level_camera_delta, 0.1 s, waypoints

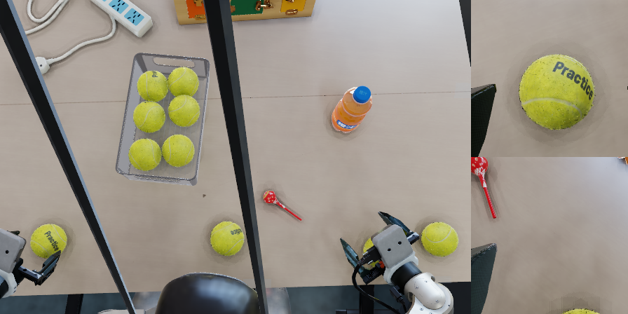R 232 839 87, -42 54 73, 84 -5 53, 82. L -359 845 60, 25 74 63, 91 3 -41, 82. Camera 932, 0 97 26, 100 0 0

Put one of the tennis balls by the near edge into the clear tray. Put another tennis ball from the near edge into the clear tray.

R525499474499503499501 L500500501501501500501
